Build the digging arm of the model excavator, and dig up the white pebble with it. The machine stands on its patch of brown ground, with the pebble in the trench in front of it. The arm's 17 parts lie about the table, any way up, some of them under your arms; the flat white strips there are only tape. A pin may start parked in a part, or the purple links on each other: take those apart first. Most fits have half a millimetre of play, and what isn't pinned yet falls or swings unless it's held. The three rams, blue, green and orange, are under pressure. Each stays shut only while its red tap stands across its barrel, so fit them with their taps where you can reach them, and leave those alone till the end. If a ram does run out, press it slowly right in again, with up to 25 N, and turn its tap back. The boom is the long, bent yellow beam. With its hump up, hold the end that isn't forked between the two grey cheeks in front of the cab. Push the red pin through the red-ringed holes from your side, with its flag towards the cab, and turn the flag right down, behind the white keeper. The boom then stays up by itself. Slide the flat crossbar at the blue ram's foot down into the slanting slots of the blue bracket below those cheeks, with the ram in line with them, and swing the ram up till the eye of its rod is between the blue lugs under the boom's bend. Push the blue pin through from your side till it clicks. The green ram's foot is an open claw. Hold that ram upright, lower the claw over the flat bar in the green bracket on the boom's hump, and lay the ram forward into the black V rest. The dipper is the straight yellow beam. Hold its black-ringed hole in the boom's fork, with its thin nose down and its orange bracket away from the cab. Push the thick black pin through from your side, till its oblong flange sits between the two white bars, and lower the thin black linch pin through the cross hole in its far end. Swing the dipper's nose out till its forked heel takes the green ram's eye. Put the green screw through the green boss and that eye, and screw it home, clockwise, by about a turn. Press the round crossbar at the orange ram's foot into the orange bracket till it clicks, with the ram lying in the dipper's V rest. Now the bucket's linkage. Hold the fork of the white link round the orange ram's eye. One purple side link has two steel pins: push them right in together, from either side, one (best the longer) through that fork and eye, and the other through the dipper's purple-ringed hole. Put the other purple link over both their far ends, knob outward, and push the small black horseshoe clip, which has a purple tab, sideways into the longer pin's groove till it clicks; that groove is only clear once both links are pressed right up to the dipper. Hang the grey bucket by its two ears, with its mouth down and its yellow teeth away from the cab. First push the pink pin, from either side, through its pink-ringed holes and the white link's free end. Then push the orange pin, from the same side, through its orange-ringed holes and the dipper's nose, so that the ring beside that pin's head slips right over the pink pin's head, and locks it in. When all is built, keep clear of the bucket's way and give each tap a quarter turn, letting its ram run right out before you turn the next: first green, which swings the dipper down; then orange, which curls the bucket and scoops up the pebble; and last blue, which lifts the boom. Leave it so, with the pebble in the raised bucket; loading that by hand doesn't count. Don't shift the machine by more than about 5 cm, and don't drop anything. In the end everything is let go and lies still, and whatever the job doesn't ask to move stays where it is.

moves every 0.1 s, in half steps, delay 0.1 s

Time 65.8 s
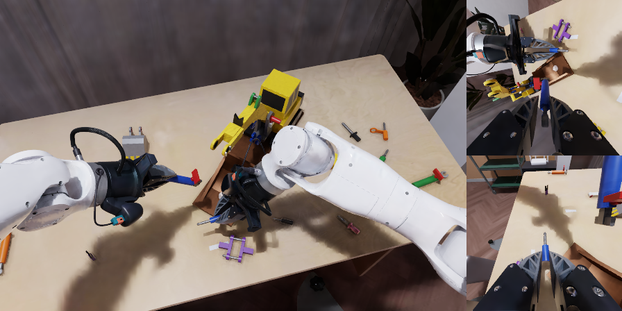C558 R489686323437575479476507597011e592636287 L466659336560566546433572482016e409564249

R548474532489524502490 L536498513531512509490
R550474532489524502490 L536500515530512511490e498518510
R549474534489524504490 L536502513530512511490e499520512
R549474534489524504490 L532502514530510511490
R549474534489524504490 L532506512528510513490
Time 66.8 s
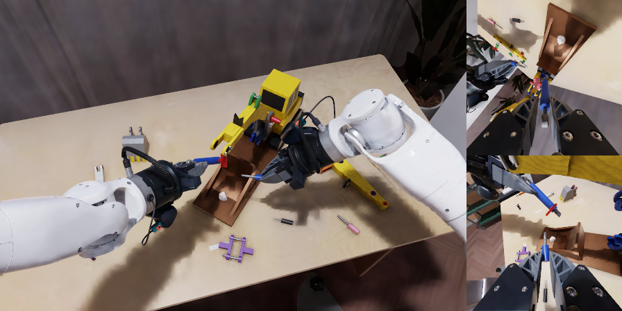C558 R514671340426567493519531593011e605632280 L481660345556546569419547534016e414571259

R541472545484530507490 L535516518528506519490
R534472547484530508490 L536520521528506519490
R529474550482528508490e502490509 L539524519526506519490e538532546
R514476553484524508490e507470524 L540528524526504519490e543538545
R506480553486522505490 L543528529527504517490
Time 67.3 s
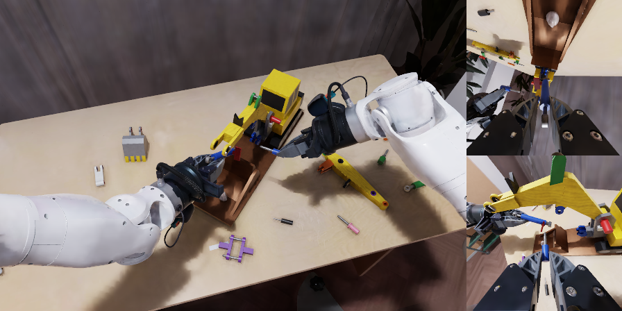C558 R522663352421561502539548579011e607631280 L490664351552535578415521548016e423576271

R501492531492512500490 L529520515516504512490
R492498519 L522520513508502508490
R486500517498502500490 L520518519510500509490e515534514
R482498516 L525520516510502509490e510538511
R487500513498502500490 L517514514507500504490
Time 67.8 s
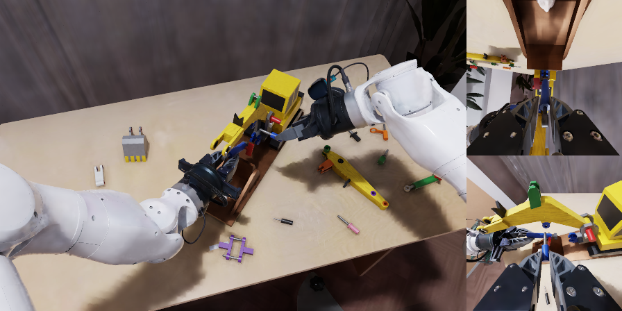C558 R520661359420560505544552573011e606626285 L497669356550529581414504552016e431583278

R492500506e506480510 L513512513
Re513478507 L512508511504502501490
R503504503 L510508511
L508508510e493524496
L510508511e491524494
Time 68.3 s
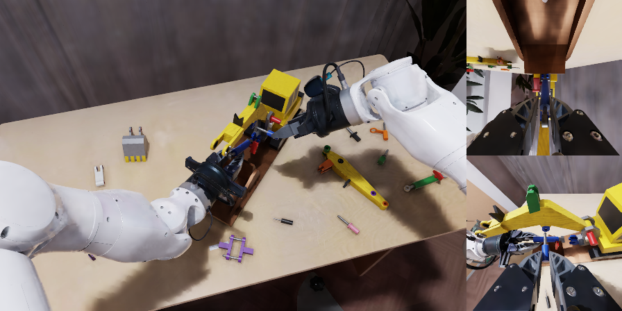C558 R519661360420560505544553572011e607622288 L501672359551528581415501553016e434588280

Re513478505 L503506513502498500490
Re515474506 L502504509
R506504501 L503502503
hold
hold
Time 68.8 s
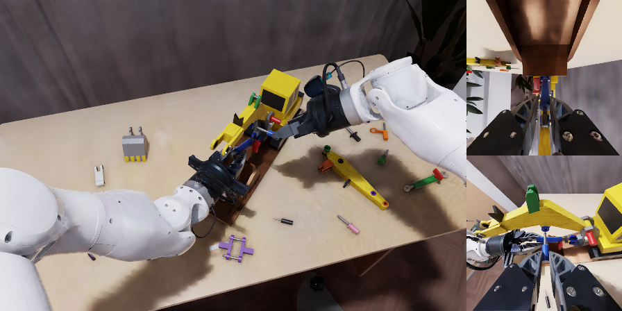C558 R519661360420560505544553572011e608620288 L501673361550527582415500552016e433591280

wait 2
L501502502
L503502505
L503504503
L503504503
L501504502
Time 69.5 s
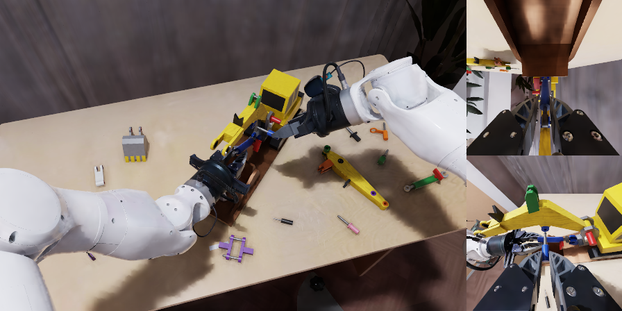C558 R519661360420560505545553572011e608620288 L502673362550527582415500552016e434592280

L501502504e491514494
L501502504e489514493
L501502502
L501502502
L501502504
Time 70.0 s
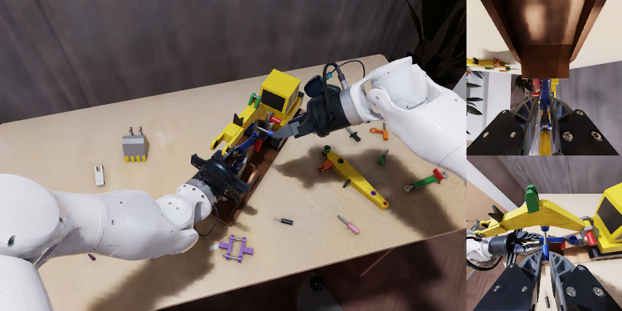C558 R519661360420560505545553572011e608620288 L502674363550527582415500552016e433594279

L503502505
L503502505
L503502505
L503502505
L503502505
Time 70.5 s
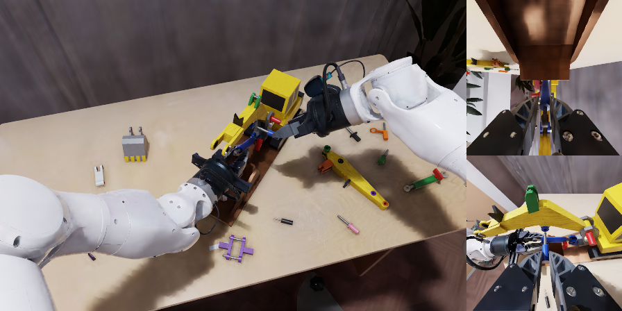C558 R519661360420560505545553572011e608620288 L503675364550527582415500552016e433595279

L503502505
L503502505e497512497
L503502503e495512497
hold
hold
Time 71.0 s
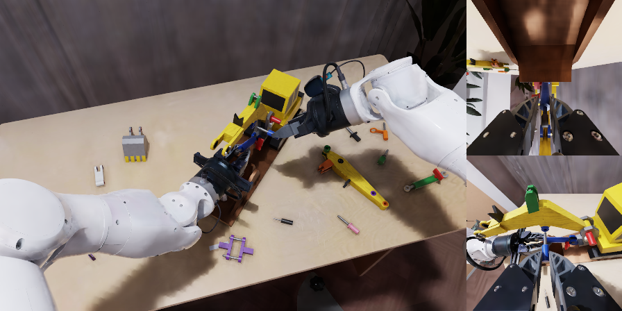C558 R519661360420560505545553572011e608620288 L503675365550527582415500552016e434597279

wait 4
L501496502505500497490
L503492503509498496490
L503490505512498495490
L504488507512500493490
L504490507510500494490
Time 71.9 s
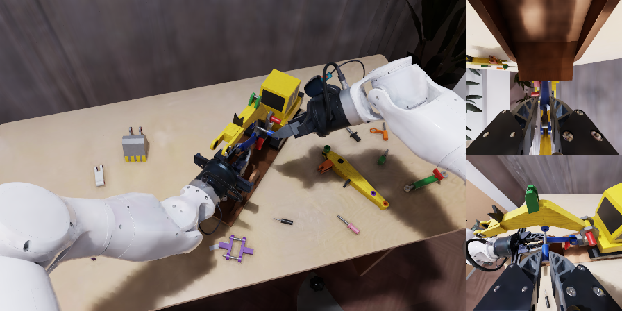C558 R519661360420560505545553572011e608620288 L504674365550521584414499552016e434599279

L504488507510500494490e492526490
L504486507510500492490e491532488
L503490505510500492490
L504488507512500495490
L504486507512500493490
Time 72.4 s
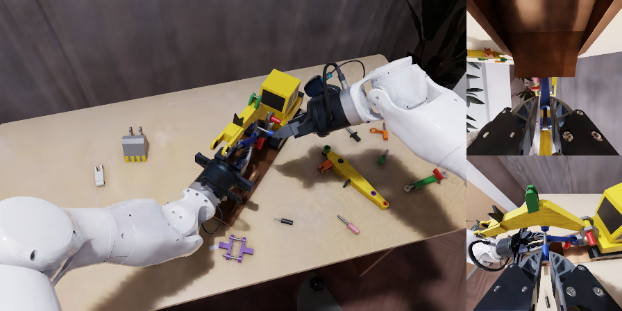C558 R519661360420560505545553572011e608620288 L505672366551510585414499552016e434605277

L504488507510500492490e495534486
L504490507510500494490e492538482
L503490507510500492490
L503490507510500492490
L504490507510500492490
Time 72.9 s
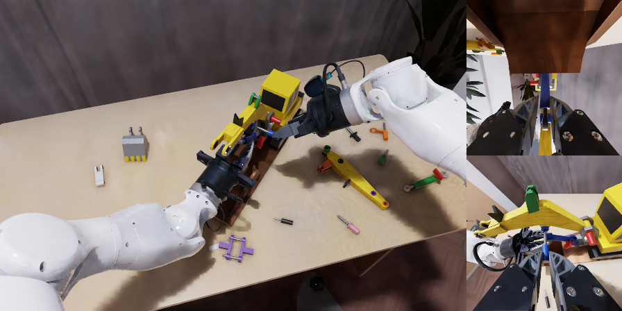C558 R519661360420560505545553572011e608620288 L505670368552499585415499552016e434613275

L504488507512500495490e502538484
L504488507512500495490e499542479
L503490507511498490490
L501492504505500495490
L501494502
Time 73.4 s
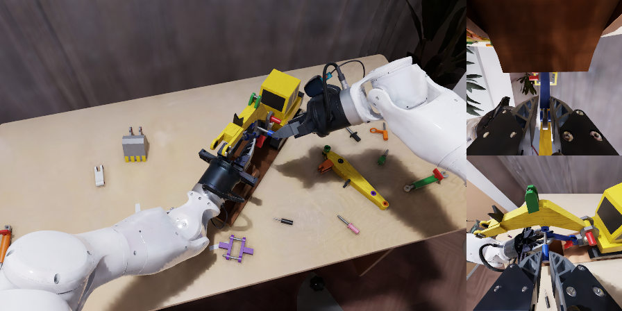C558 R519661360420560505545553572011e608620288 L506668369551489585414499552016e436620273

L502496500
hold
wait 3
L501496502496500501490
L503494505489500504490
L504492507489500504490
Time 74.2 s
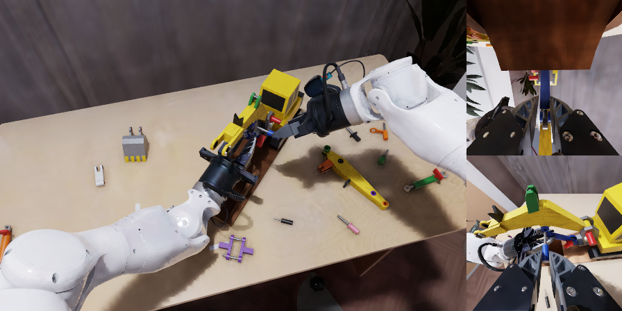C558 R519661360420560505545553572011e608620288 L507668370551492585414500552016e435619273

L505492505491500504490e481494492
L503494505493500504490e482498490
L501494502493500503490
L503496503495502503490
L503496503495502503490
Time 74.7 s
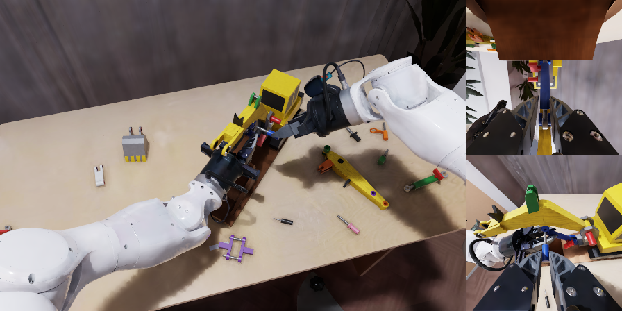C558 R519661360420560505545553572011e608620288 L508667371551501586414500551016e432616272

L501496502
L501496502496500501490
L501496502495500503490
L502496500
L501496502498500501490
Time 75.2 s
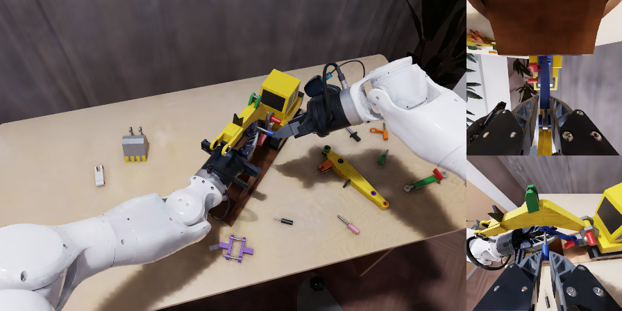C558 R519661360420560505545553572012e608620288 L508667372552506586414500552016e431614273

L503496503495500503490
L503496505493500504490
L503496505493500504490
L503496505493500504490
L503496505493500503490
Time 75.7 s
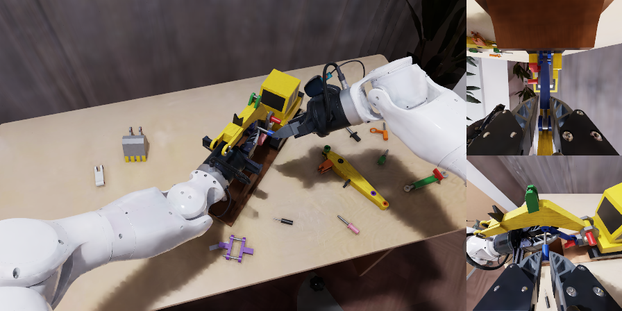C558 R519661360420560505545553572012e608620288 L509666373551512585414500551016e430611274

L503496503495502503490
L501496502495502503490
hold
hold
hold
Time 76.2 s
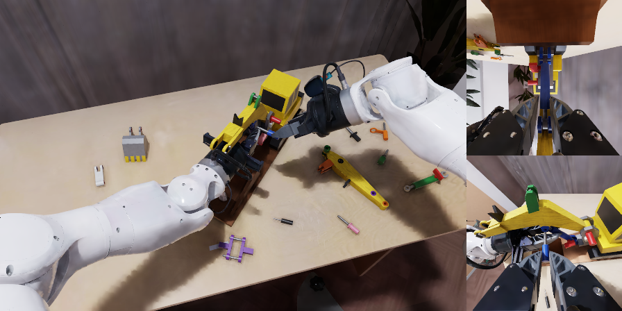C558 R519661360420560505545553572012e608620288 L509666374551517584414500552016e430609274

hold
R496502501501500502490
R493502504503500505490 L500498500504500499490
R493504503
R494504501499500504490e503486505
R494504501e504482507
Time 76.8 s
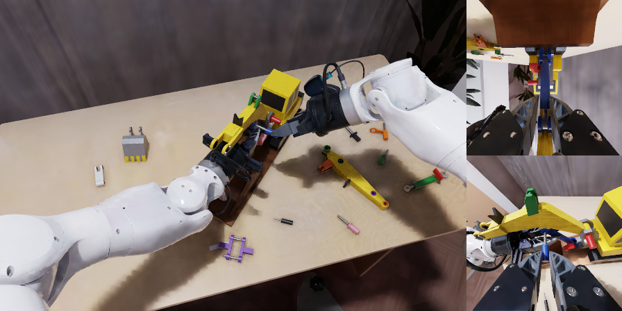C558 R518661361419558506543553573012e608620288 L509666373551516584415500552016e430610274

R500504502
R496500501
R496500501
R494500501
R493500503e502482509
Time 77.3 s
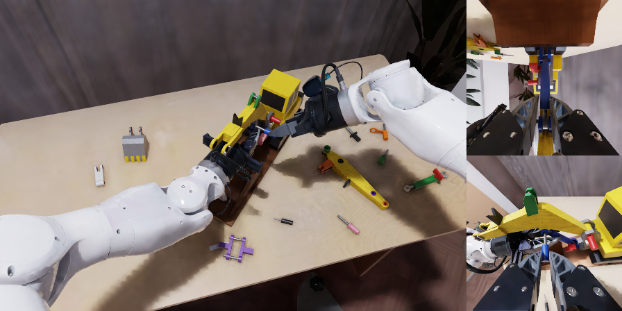C558 R517661362418557506543554573012e609618290 L509666373551516584415500552016e430610274

R493500503e502478511
hold
R498500501
R495500503
R493500503
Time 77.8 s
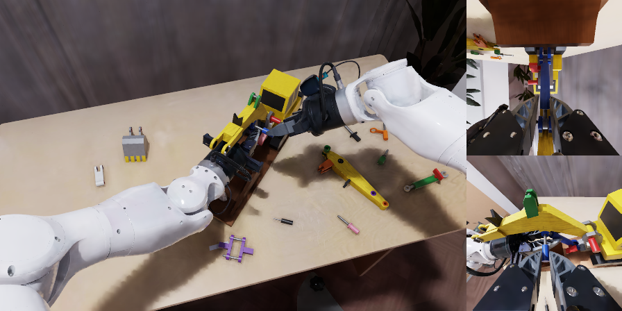C558 R516661362418557506543554573012e609615291 L509666373551516584415500552016e430610274

R493500503
R495500503e500484508
R495500505e500480510
R495502503
R495500503
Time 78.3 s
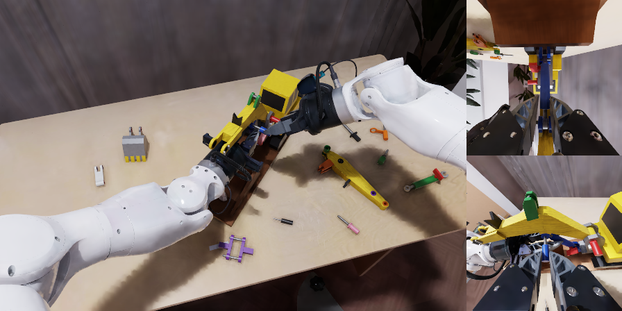C558 R515661363418557506543554573012e608613292 L509666374551516585414500552016e430610274

R495500503
R495500503
R495500505
R493500504e496486509
R490500506e495484511
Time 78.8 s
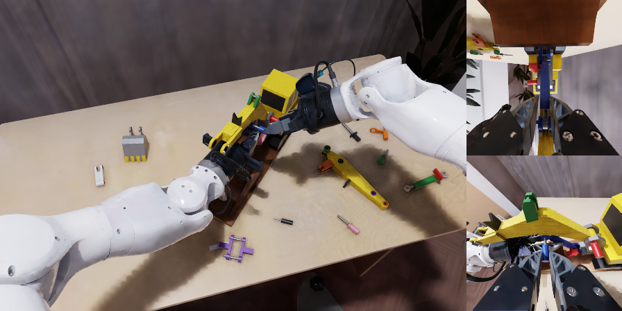C558 R514661363418557506543554572012e607613293 L509666374551516585414500552016e430610274

R490502506
R490500508
R488500507
R490500506
R491500504
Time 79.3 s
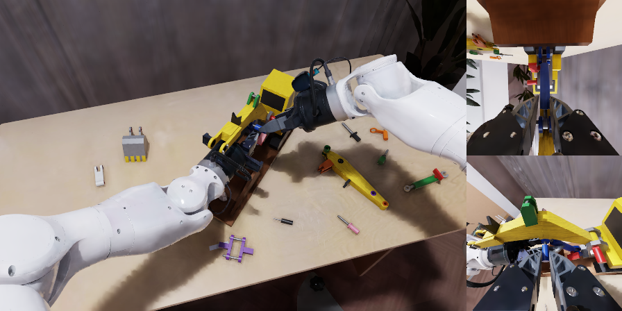C558 R512661364418557505543554572012e606611295 L509666374551516585414500552016e430610274

R493500504
R493500504e496488509
R493500503e496486507
R495502503
hold
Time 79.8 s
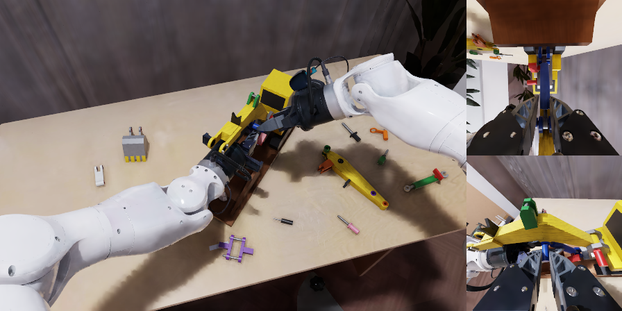C558 R511661365418557505543554572012e605609296 L509666374551516585414500552016e430610274

hold
hold
R498500500500502498490
R498500500499504498490 L502498500499504498490
R498500500
R498500501
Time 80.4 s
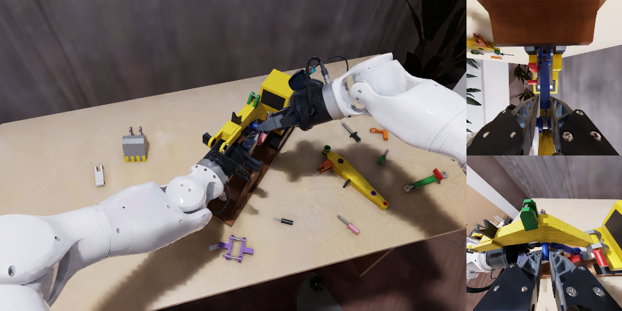C558 R511661365419558507545554571012e605609296 L509666374552516584415500553016e430610274

R496500501
R496500501
R496500501e499488506
Re499488504
hold
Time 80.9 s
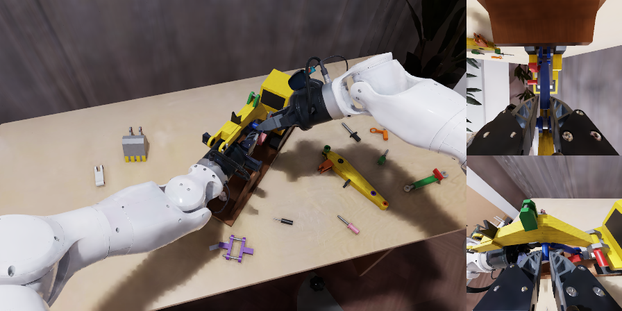C558 R511661365419558506545555571012e605608296 L509666374552516584415501553016e430610274

hold
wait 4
R498500501502500500514 L500498500500500500514
R496500501502500500514 L500500500500500500514
R498502500500500500510 L500502500500500502511
L495518495
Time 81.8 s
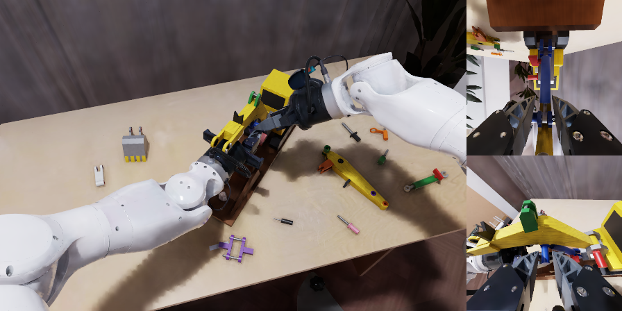C558 R511661366419558507545554571023e605608297 L510663374553514584415501553028e430609274

R497500497 L495518495
L495518497
L495518497
R517488496500498500511 L481514477
R539474493498498500511 L467510455
R555470494495510495505 L463512454
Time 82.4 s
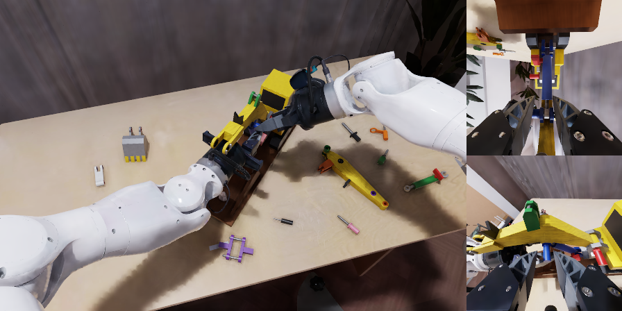C558 R514659365419558506545555571033e608607295 L508662370553513584416501554028e428608273

R552472490490518489500 L470514462
R549480483486522489500 L481518477
R549490483485526486500 L488522489
R551498483483528484500e533472473 L491524494
R549500483485528484500e528468476 L489524495
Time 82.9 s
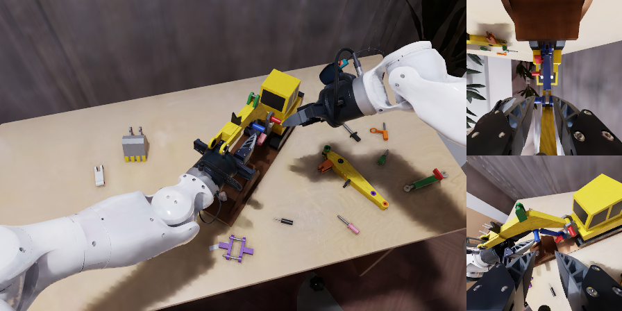C558 R527655362428568514564556553034e616602289 L505661366553513584416501554028e423606270

R551506485485530484500 L489524495
R548508487485530484500 L489524495
R548508489487530485500 L491524496
R546508488487530487500 L491524496
R548512489487530487500 L492518498
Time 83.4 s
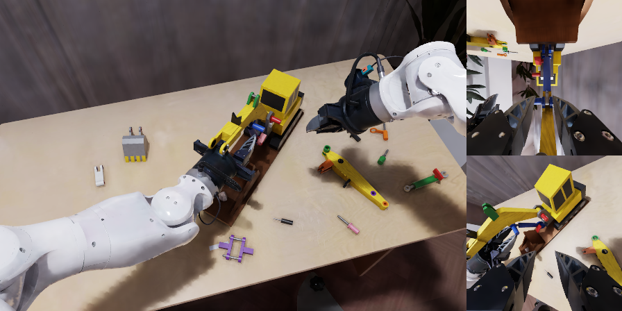C558 R541657359444580523583551523034e622597283 L505662366553514583416501554028e423606270

R547512491487532487500 L492516498
R547514491487532487500 L493516496
R547516491489532487500 L493516496
R550516489489532487500 L493516496
R548518489489532487500 L495516497
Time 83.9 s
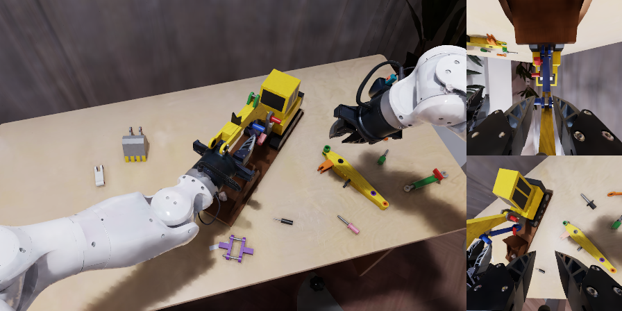C558 R554661357463589527591541490034e625595279 L505662366553514584416501554028e423606269

R549518491491534488500 L495516497
R549520491491534488500 L496512499
R549522491488534489500 L496510499
R549524491488534489500 L496510499
R555526492491534488500 L496510499
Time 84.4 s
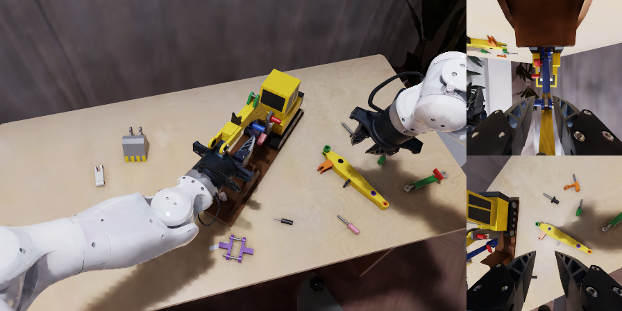C558 R567666355482595526586528457034e626594278 L504663366553514584416500553028e423606269

R556528491491534488500 L496510499
R556532491491534488500 L496510499
R555532492493536488500 L496508499
R557534493493536488500 L498504500
R559536493493534488500
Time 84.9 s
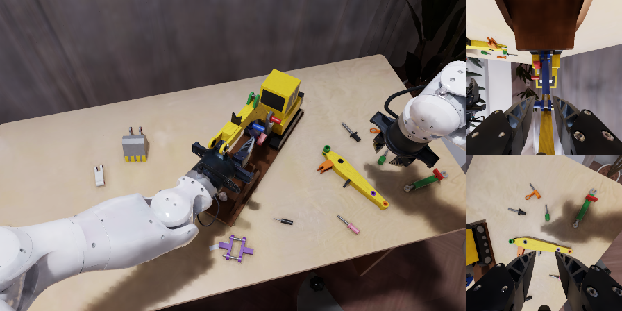C558 R584674353503598521567514427034e626596278 L504664366553515584415500553028e423606269

R559538493493532488500
R559538493493532488500
R559540495495530488500e495522503
R554540496496528491500e495522503
R531526497497516495500
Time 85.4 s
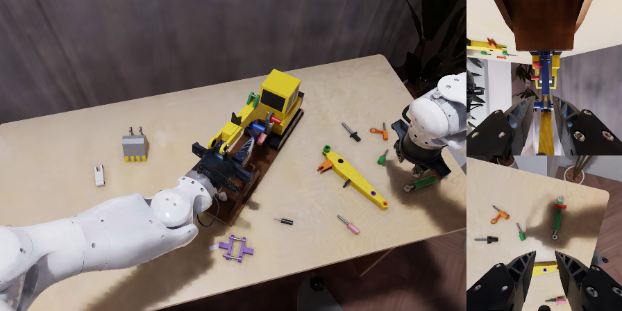C558 R598683352517598514546505411034e625598279 L504664366553515584415500553028e423606269

R527520498497512495500
R529522499497512495500
R531524497497512495500
R523520499499510496500
R516518500501506496500
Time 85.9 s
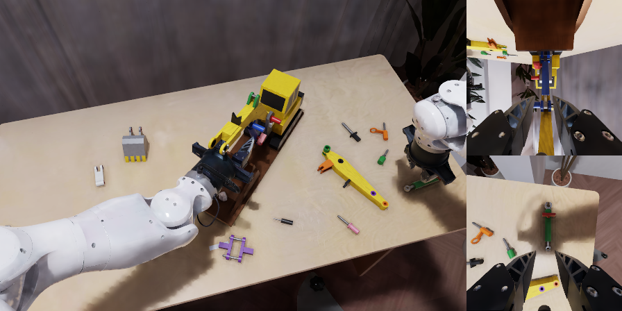C558 R605688352522597509535501406034e624600280 L504664366553515584415500553028e423606269

R512516501
R510516500498502500500
R508514500
R506514499500502498500
R506514499
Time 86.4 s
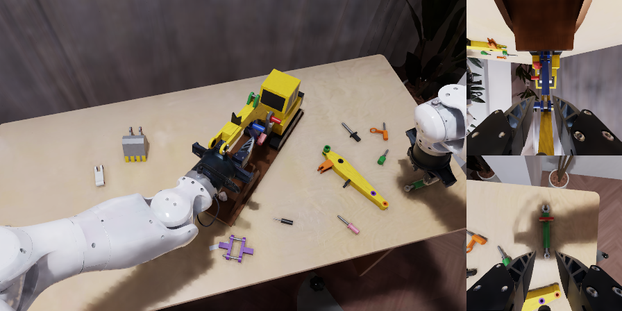C558 R608691352524597509532501405034e623601281 L504664366553515584415500553028e423606269

R504512499498502500500
R504506499
hold
hold
hold
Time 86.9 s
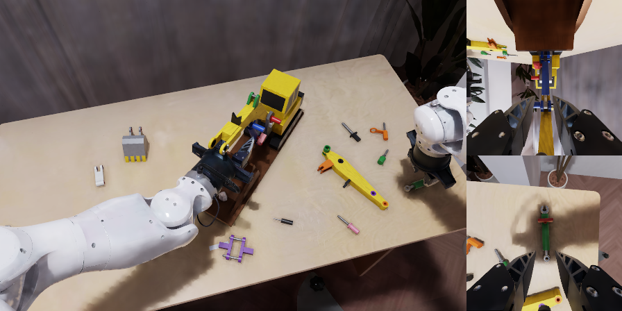C558 R609693352524597508531500405034e623602281 L504664366553515584415500553028e423606269

hold
R502518499500496500500
R507534497500494498500
R511544496499494498500
R511544498
R510534500
R508526502
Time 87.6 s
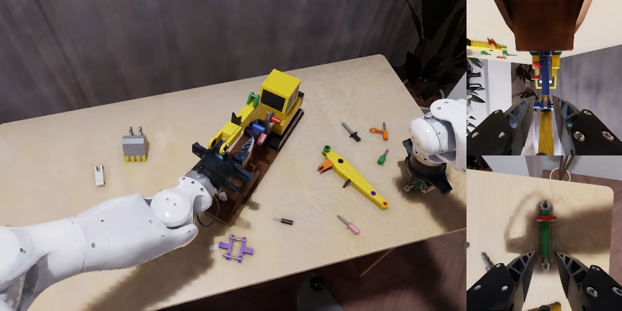C558 R611701352524597509535500406034e622604282 L504664366553515584415500553028e423606269

R503514503
R502506500
R502500500502498500467
R500500500502498500467
R502500500500500500482
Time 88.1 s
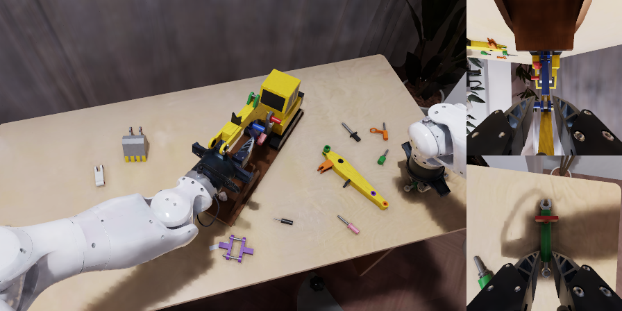C558 R612704352524597509535500406016e621605282 L504664366553515584415500553028e423606269

R502500500500500500485
R500500500500500500485
R500500500500500500485
R500482500
R500462500
R499448506e512492484
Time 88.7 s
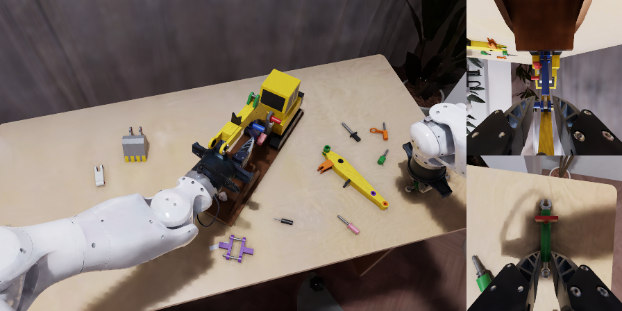C558 R612701351524597508535499406016e622605281 L504664366553515584415500553028e423606269

R498444508e511492486
R499470504
R501490502
R500496502
R499496504
